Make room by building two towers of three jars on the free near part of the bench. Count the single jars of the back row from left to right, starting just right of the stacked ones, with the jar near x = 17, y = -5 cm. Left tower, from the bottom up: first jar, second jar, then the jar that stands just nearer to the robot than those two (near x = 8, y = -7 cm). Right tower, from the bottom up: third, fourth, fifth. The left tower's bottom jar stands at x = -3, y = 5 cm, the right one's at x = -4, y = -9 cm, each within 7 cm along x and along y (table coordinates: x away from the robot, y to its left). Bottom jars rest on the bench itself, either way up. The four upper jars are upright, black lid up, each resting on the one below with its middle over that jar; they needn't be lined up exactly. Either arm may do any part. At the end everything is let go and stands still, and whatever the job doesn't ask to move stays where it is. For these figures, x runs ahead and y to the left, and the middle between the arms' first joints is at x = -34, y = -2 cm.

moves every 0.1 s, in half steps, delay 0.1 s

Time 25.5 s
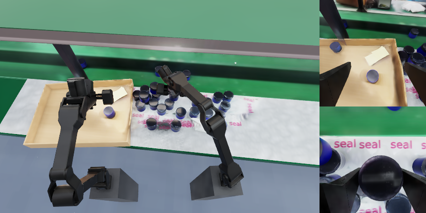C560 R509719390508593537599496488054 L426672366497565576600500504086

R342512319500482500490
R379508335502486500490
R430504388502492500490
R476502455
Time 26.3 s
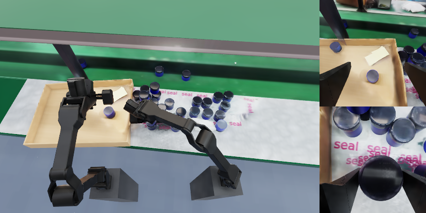C560 R483720358504592539600496498054 L426672366497565576600500504086

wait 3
R502506500
R500514498
R502514500
R500510500
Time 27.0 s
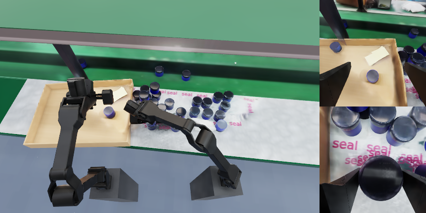C560 R484723358505592539600496498054 L426672366497565576600500504086

R502504500500500500519
R500502500500500500519
R500502500500500500514
hold
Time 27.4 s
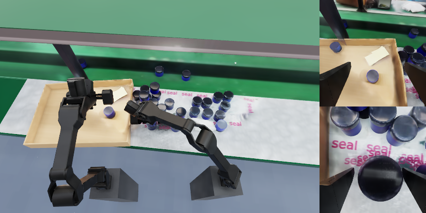C560 R484723358504592539600496498072 L426672366497565576600500504086

hold
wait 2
R500462500
R502422500
R498438500
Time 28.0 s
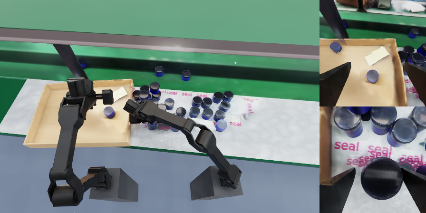C560 R483715358504592540600497498072 L426672366497565576600500504086

R500478500
R500504500
hold
hold
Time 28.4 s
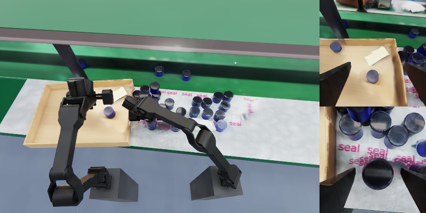C560 R484713358505592539600496498072 L426672366497565576600500504086

hold
R511504513498506500500
R549512551496526500500
R599526594496552502500
R650536620494576502500
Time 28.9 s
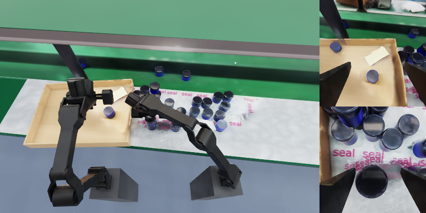C560 R493715367511593536598496481072 L426672366497565576600500504086

R686542622494590502500
R710542612494596504500
R713540588496592504500
R695538559496582502500
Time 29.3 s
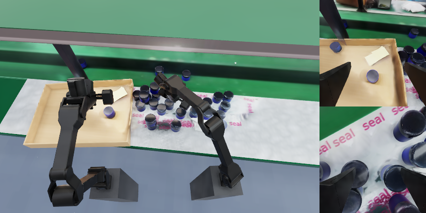C560 R535723389528594521567496426072 L426672366497565576600500504086

R656530535498566500500
R597518515500542500500
R538508504500518500500
R504502500
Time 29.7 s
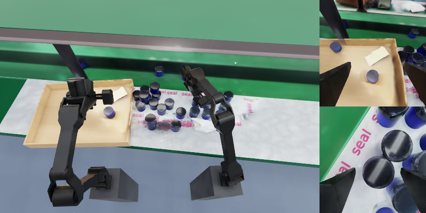C560 R558727393534594510540495408072 L426672366497565576600500504086

hold
hold
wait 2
R502506498
R502516496498500502500
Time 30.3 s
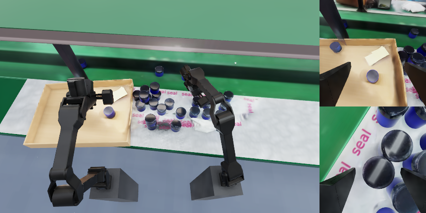C560 R557728393534594510540495409072 L426672366497565576600500504086

R502524496
R500528498
R500530500
R502530500
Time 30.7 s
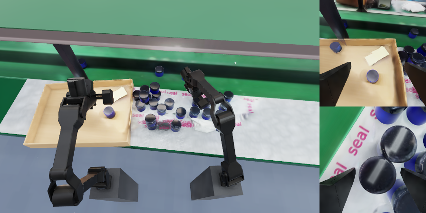C560 R558733392533594509540495408072 L426672366497565576600500504086

R502520500
R500512500
R500504500500500500472
R500502500500500500472
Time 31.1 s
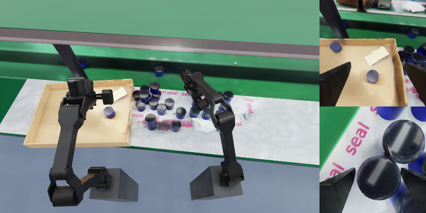C560 R558735392533594510540495408059 L426672366497565576600500504086

R500502500500500500485
R502500500500500500491
R500502498500500500491
R500502500500500500491
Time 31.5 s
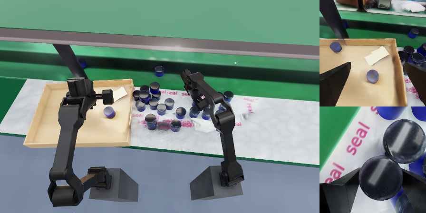C560 R558735392533594510540496408054 L426672366497565576600500504086

R500472498
R500444500
R500436502500482500490
R498440502502466500490
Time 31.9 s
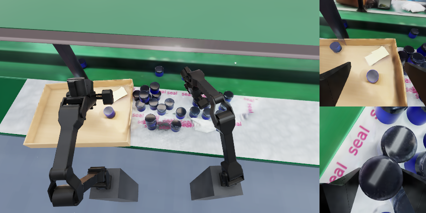C560 R558729392533594509541495409054 L426672366497565576600500504086

R498446504502458500490
R498448502502460500490
R500466502502476500490
R500488500500492500490
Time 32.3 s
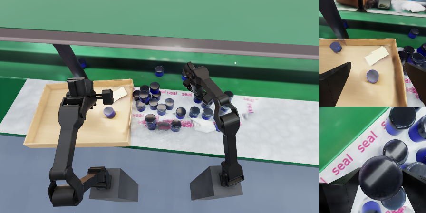C560 R557719393528594518566495425054 L426672366497565576600500504086

hold
hold
R498496502
hold
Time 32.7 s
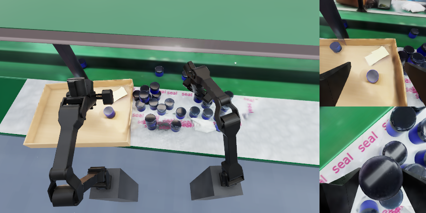C560 R557719393528594517565494424054 L426672366497565576600500504086

hold
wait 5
R486500493500496500490
R452500469500486500490
R409502437500472500490
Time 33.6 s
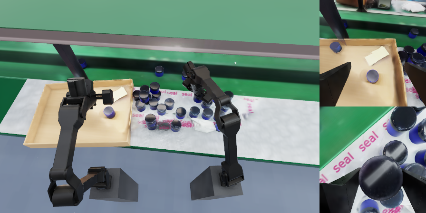C560 R553719391528594518567495426054 L426672366497565576600500504086

R383504407500462500490
R376506385502456500490
R389508372502456500490
R411512375500460500490
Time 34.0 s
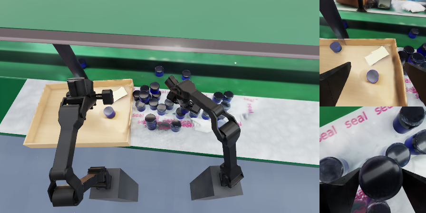C560 R529719370520594527586496449054 L426672366497565576600500504086

R440512397500468500490
R468510434500478500490
R487504473500490500490
R500500496
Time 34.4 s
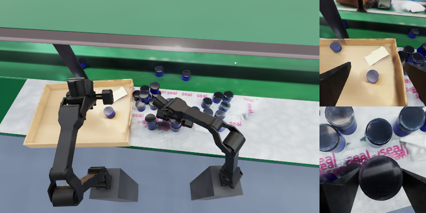C560 R520721355516594530593496463054 L426672366497565576600500504086

hold
hold
hold
R500508500
R500518500
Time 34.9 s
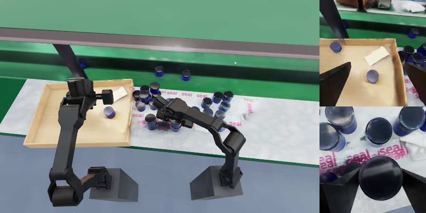C560 R520721355516594529593496463054 L426672366497565576600500504086

R502518500
R500512500
R500506500500500500519
R500504498500500500519
